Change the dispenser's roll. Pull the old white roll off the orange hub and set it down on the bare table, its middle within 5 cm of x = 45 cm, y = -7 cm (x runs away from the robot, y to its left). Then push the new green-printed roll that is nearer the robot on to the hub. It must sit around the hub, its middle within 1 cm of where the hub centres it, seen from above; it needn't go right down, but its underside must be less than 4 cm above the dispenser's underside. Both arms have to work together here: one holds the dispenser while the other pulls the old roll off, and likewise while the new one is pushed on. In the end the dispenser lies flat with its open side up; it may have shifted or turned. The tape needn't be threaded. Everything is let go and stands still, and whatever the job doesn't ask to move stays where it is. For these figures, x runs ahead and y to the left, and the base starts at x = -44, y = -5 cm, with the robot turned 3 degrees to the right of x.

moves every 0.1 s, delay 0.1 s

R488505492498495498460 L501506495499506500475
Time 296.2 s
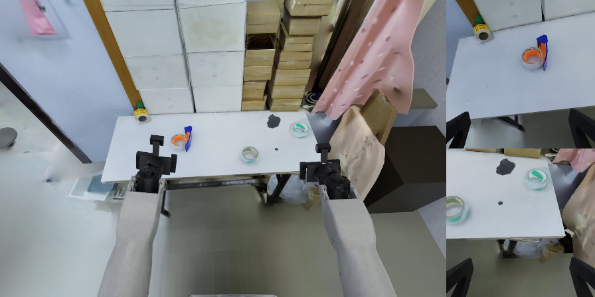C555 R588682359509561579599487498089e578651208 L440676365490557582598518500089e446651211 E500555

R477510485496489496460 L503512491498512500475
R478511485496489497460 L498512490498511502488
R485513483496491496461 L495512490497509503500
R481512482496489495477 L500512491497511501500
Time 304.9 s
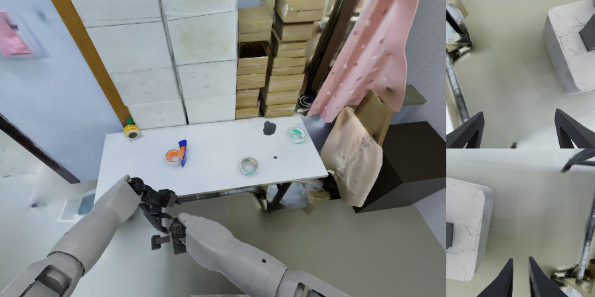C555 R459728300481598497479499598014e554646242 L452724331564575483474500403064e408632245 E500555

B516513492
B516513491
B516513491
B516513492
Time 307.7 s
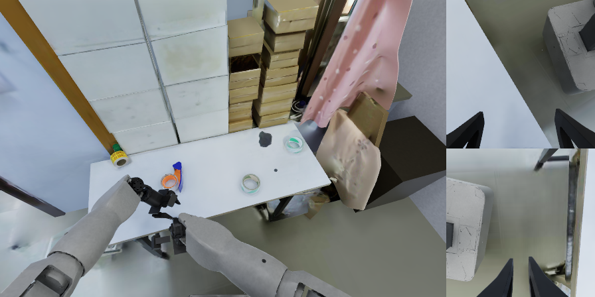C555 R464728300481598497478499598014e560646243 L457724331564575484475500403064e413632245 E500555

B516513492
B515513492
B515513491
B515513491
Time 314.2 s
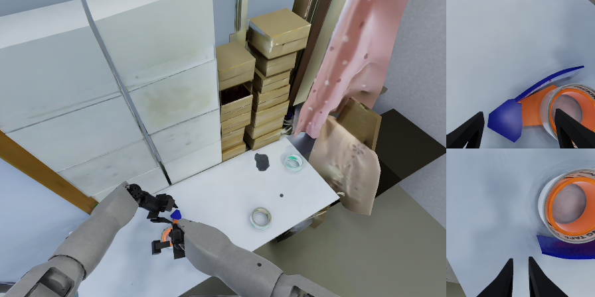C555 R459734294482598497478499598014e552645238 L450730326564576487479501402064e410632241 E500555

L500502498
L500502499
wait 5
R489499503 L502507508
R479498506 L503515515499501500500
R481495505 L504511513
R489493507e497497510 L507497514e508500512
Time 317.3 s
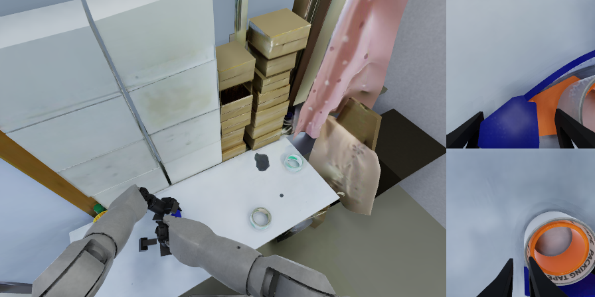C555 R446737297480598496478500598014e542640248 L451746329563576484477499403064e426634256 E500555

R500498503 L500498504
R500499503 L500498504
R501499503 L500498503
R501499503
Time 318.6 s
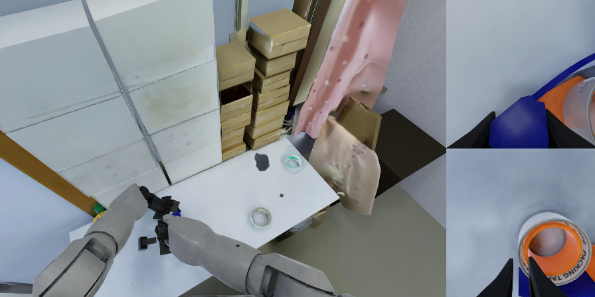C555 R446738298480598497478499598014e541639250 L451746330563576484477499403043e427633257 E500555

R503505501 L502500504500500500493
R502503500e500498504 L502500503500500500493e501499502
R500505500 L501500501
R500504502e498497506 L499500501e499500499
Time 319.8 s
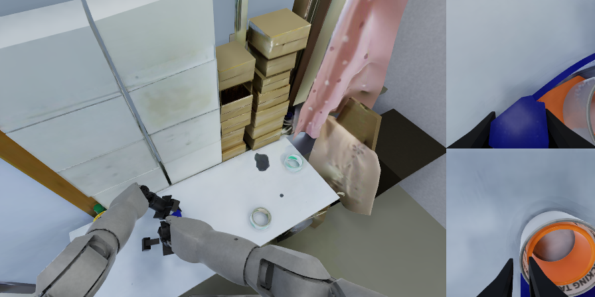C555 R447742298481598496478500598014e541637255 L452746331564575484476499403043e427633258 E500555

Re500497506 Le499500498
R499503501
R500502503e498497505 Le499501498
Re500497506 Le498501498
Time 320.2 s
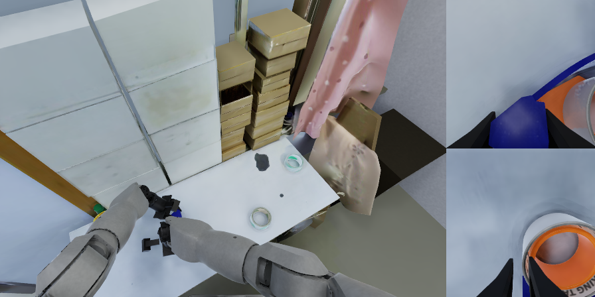C555 R447743298481598497478499598014e540636257 L452746331564575484476499403043e427633258 E500555

R499502500
R500502502e499497504 Le499500498
R500504500
hold
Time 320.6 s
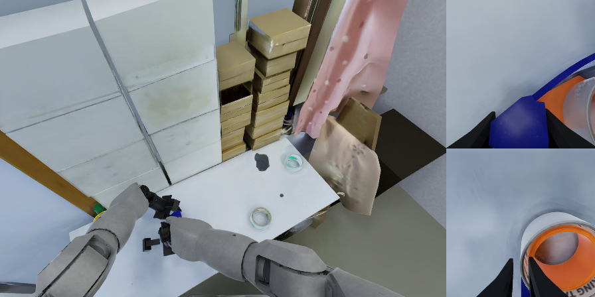C555 R447744298481598496478500598014e540635258 L452746331564575484476499403043e427633258 E500555

hold
hold
hold
hold
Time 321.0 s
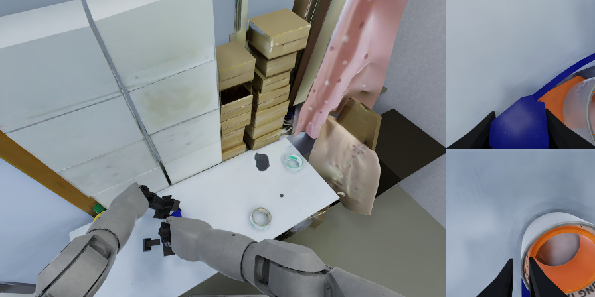C555 R447744298481598496478499598014e539635258 L452746331564575484476499403043e427633258 E500555

hold
hold
hold
R500500500500500500486
R500500500500500500486
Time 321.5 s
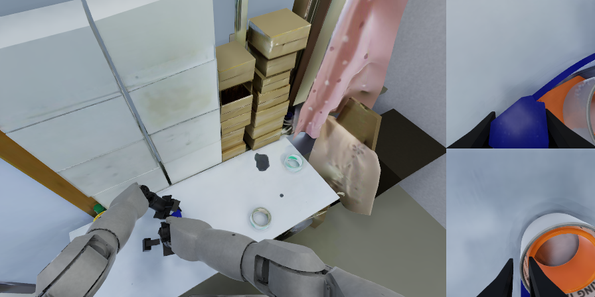C555 R447744299481598497478499598005e539635258 L452746331564575484476499403043e427633258 E500555

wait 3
R500496499
R500492500
R501487501
R499482500
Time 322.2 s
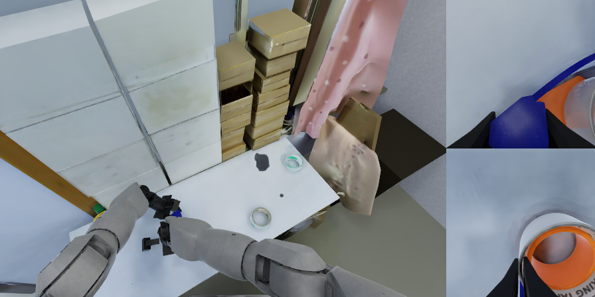C555 R447743299482598497479499598005e541635259 L452746331564575484476499403043e427633258 E500555

R500480500
R501480500
R501481501
R502482502
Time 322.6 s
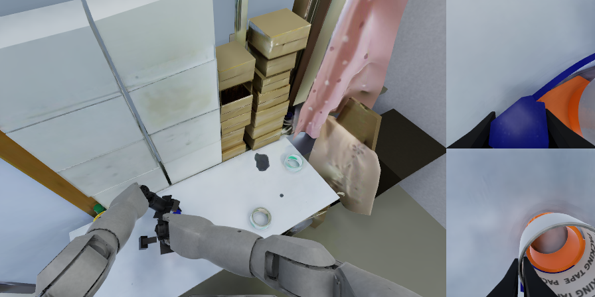C555 R446734298481598496478499598005e547635262 L452746331563576484476499403043e427633258 E500555

R510483503
R517484504
R531492506
R540499507
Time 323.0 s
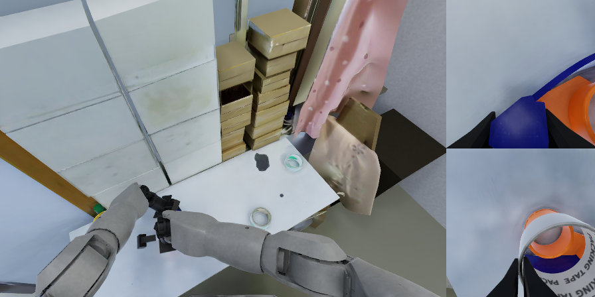C555 R450727298480598496477499597005e555635264 L452746331563576484476499403043e427633258 E500555

R542503506
R542504508e536504496
R540501509e534503495
R538502507
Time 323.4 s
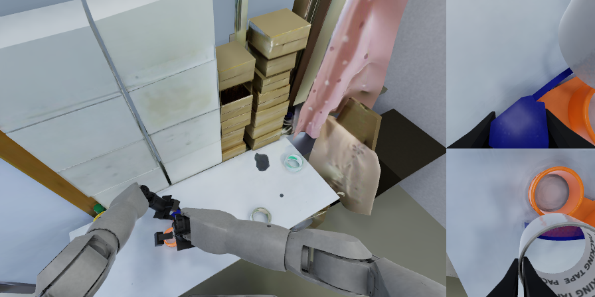C555 R465727302482598497478499597005e568636265 L452746331563576484476499403043e427633258 E500555

R538503509
R539504512
R538502516
R537501517
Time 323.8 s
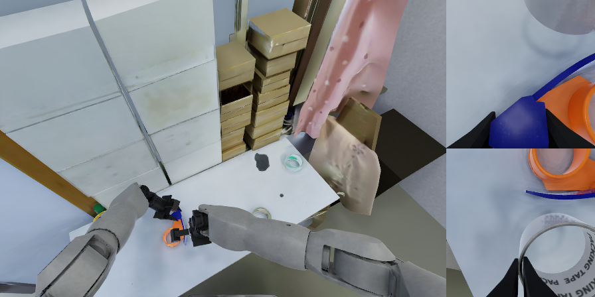C555 R479729305482598496477500597005e579635265 L452746331563576484476499403043e427633258 E500555

R536500520
R537500520
R524500513e515499497
R524501512e514499496
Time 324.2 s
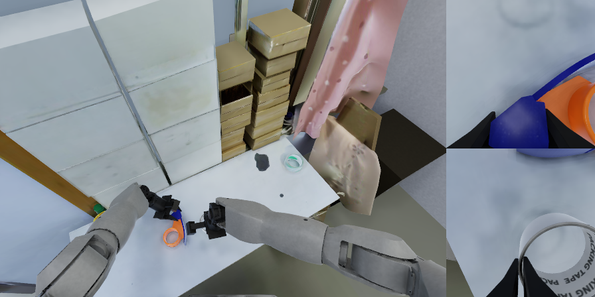C555 R490729311482598496478499597005e587634266 L452746331563576484476499403043e427633258 E500555

R528502513
R532504512
R537509515
R538513516
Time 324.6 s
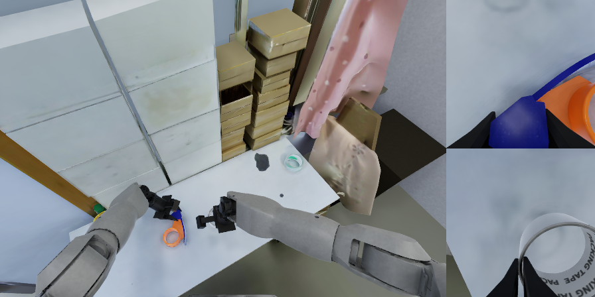C555 R500730316480598496477499597005e593633265 L452746331563576484476499403043e427633258 E500555

R531512515
R525514513
R519516512
R516515509
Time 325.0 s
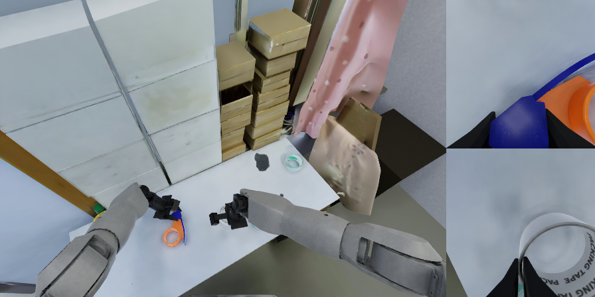C555 R510735320481598496477500597005e596632265 L452746331563576484476499403043e427633258 E500555

R513512506
R507508504
R503508502
R500508501
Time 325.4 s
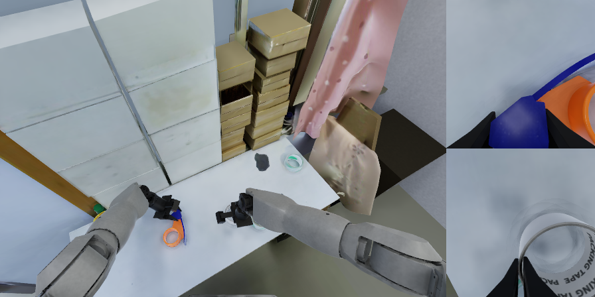C555 R516740323482598497477499597005e596632265 L452746331563576484476499403043e427633258 E500555

R499508501
R499508499
R500508499
R500508499
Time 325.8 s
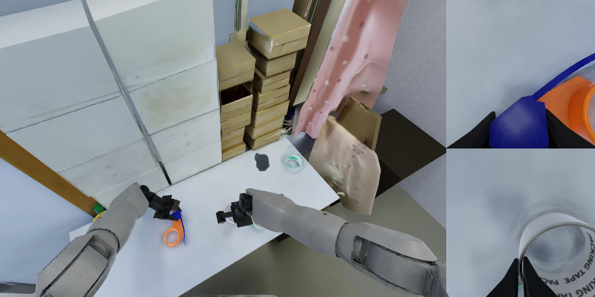C555 R516743324482598497477499597005e594632265 L452746331563576484476499403043e427633258 E500555

R500507499
R499504499
R498501498
R499500499
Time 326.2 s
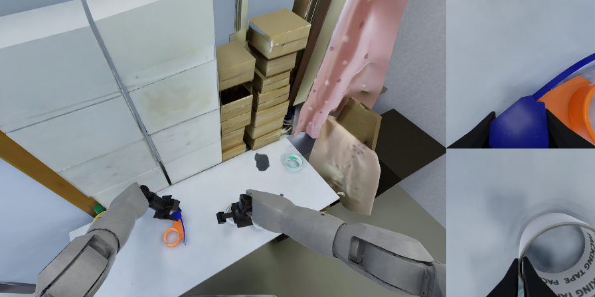C555 R516745324482598497477499597005e593633265 L452746331563576484476499403043e427633258 E500555

hold
hold
R500501499500501500524
R500501499500501500524
R500501499500501500518
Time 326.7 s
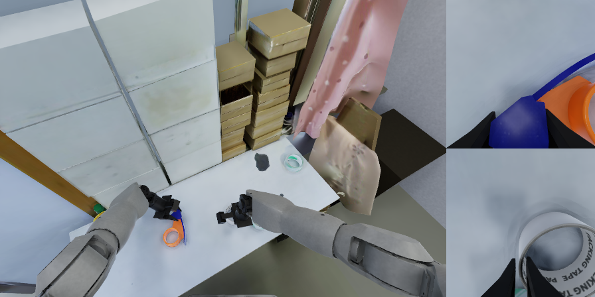C555 R516745324482598497478499597017e593633265 L452746331563576484476499403043e427633258 E500555

hold
hold
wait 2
R501486500
R501473500
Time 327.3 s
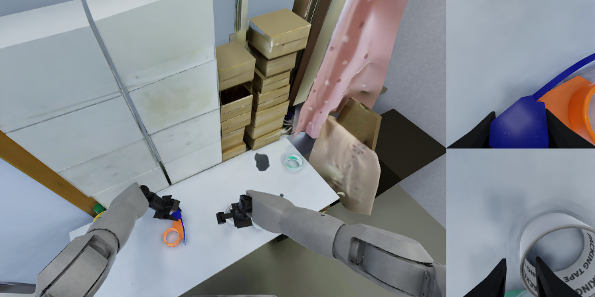C555 R515744324482598497479499598027e595632264 L452746331563576484476499403043e427633258 E500555

R510472500
R526479502
R539490501
R546500498
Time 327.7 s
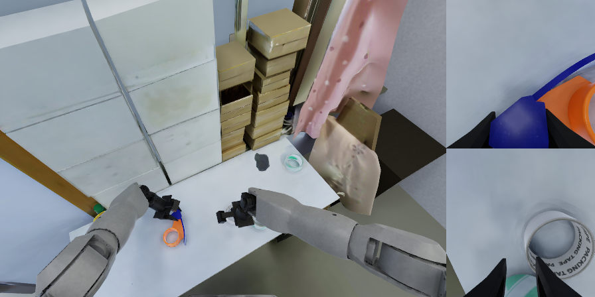C555 R517735322480598497478498597027e602630264 L451746331563576484476499403043e427633258 E500555

R540503497
R534504495
R528503494
R524502495
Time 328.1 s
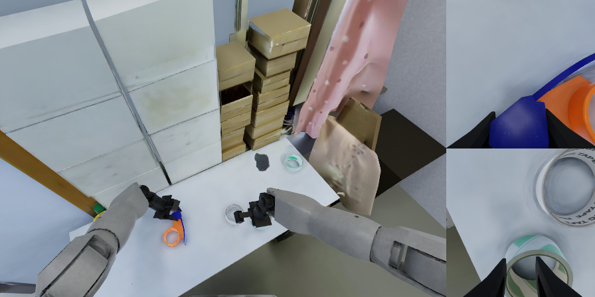C555 R534736322482598497479499598027e612628261 L451746331563576484476499403043e427633258 E500555

R521501496
R514500498
R513501498
R511500498
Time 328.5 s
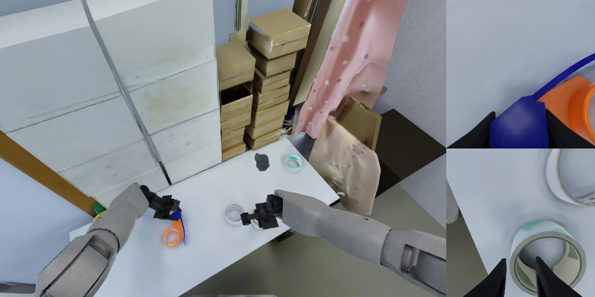C555 R540737321482598497479499598027e616626259 L451746331563576484476499403043e427633258 E500555

R510500498
R511501499
R510501499
R509500499
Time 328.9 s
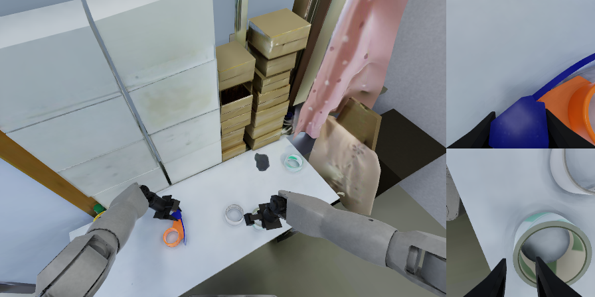C555 R543737320482598497479499598027e618626258 L451746331563576484476499403043e427633258 E500555

R509501498
R507501498
R505500499
R502500500
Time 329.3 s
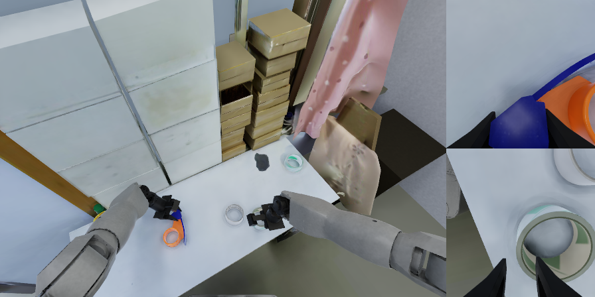C555 R545737320482598497479499598027e620625258 L451746331563576484476499403043e427633258 E500555

hold
hold
R501507500
R501514499
R501516498
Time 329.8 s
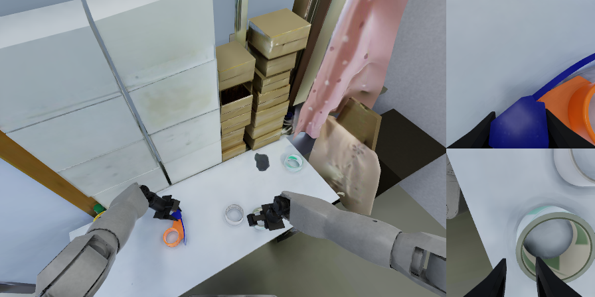C555 R546738320481598497479499598027e619625258 L451746331563576484476499403043e427633258 E500555

R499514497
R497511498
R497509499
R498509499
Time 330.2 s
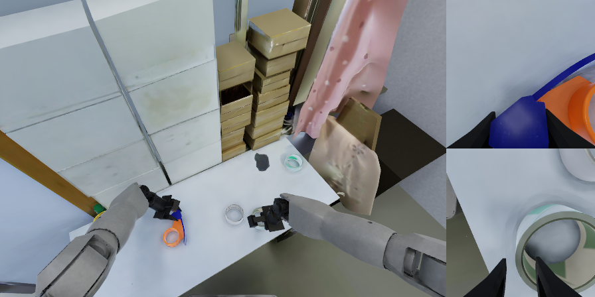C555 R546743320481598497479499598027e617627257 L451746331563576484476499403043e427633258 E500555

R499509499
R499509499
R499507499
R499503499
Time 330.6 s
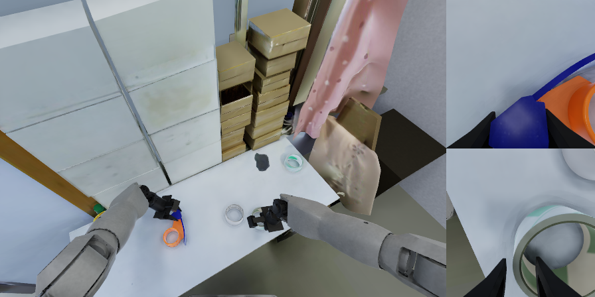C555 R546746320481598497480499598027e615628257 L451746331563576484476499403043e427633258 E500555

R499501499
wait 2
R499485500
R499469500499499501500
R501471513
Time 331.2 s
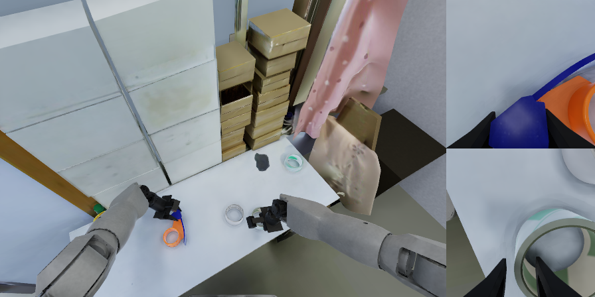C555 R544743319481598496478499598027e615628258 L451746331563576484476499403043e427633258 E500555

R508483527
R507490532
R502492522
R497496515
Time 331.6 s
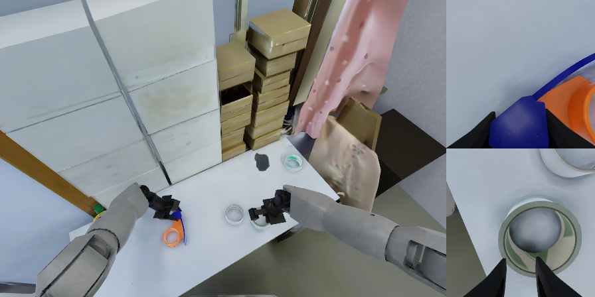C555 R547736328481598497479499598027e617625261 L451746331563576484476499403043e427633258 E500555

R497498513
R499499512
R500499510
R500498511
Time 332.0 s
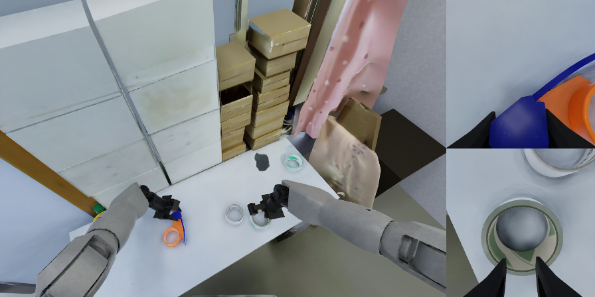C555 R546737331481598496478499598027e615625263 L451746331563576484476499403043e427633258 E500555

R500498510
R499498510
R499498510
R499499507
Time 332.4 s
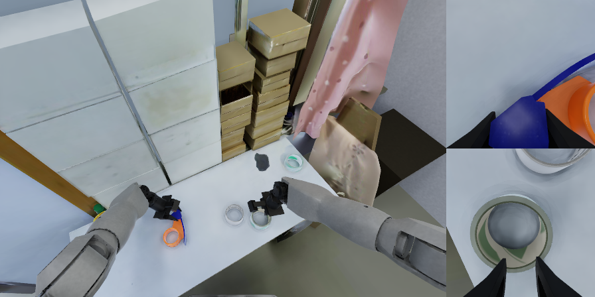C555 R546737334481598496478500598027e613625265 L451746331563576484476499403043e427633258 E500555

R499499503
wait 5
R500499502
hold
hold
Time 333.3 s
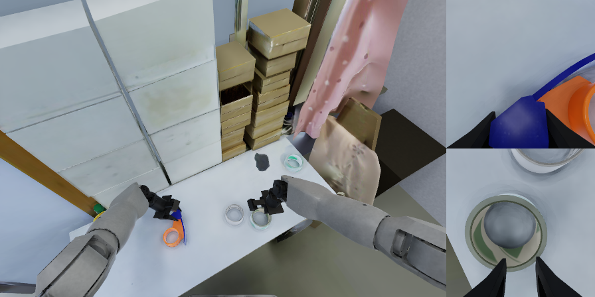C555 R546736335481598496478499598027e613624265 L451746331563576484476499403043e427633258 E500555

hold
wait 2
R499502485
R499503471501499499500
R499504470
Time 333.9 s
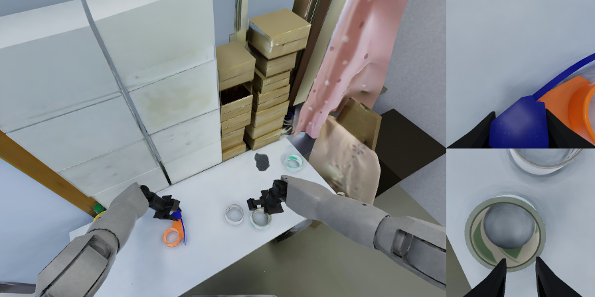C555 R545735334480598497478499598027e613625265 L451746331563576484476499403043e427633258 E500555

R505512470
R505514477
R505512481
R504510484
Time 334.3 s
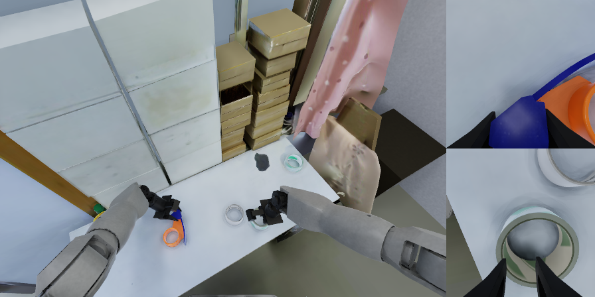C555 R544739324480598497478499597027e616626260 L451746331563576484476499403043e427633258 E500555

R502510490
R502511495
R502510498
R501510499
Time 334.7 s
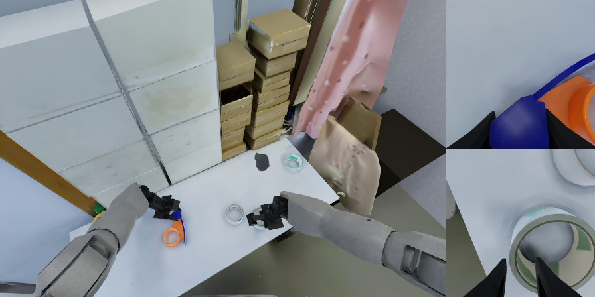C555 R546742322481598497478499598027e616627258 L451746331563576484476499403043e427633258 E500555

R498509497
R499510496
R500509497
R501506497
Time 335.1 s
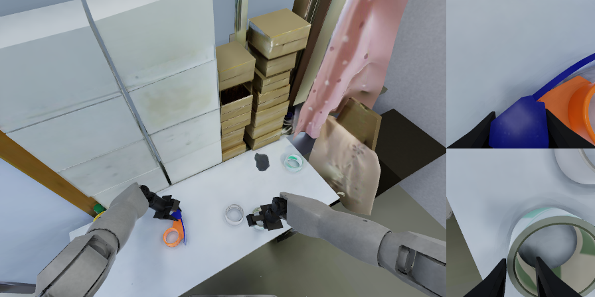C555 R546745322481598497478499598027e615628258 L451746331563576484476499403043e427633258 E500555

R500503497
R500502498
R500502498
R500502498
R500502498
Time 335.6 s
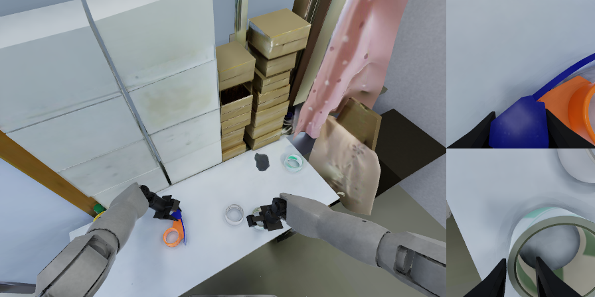C555 R546745322481598497478499598027e614628258 L451746331563576484476499403043e427633258 E500555

R500501498
hold
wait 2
R500484500
R500468501
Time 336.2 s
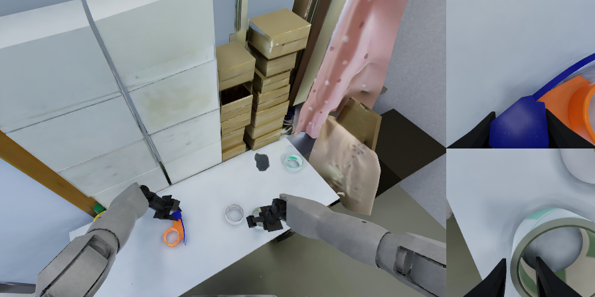C555 R545745321481598497478499597027e615627258 L451746331563576484476499403043e427633258 E500555

R502470513
R508482526
R507489529501502499500
R502491521
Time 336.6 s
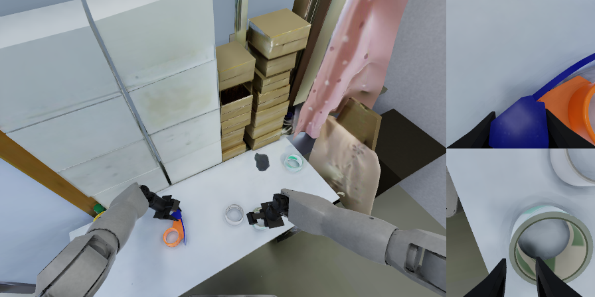C555 R547737325482598497478499597027e618625260 L451746331563576484476499403043e427633258 E500555

R498495515
R498497513
R499498513
R500497512
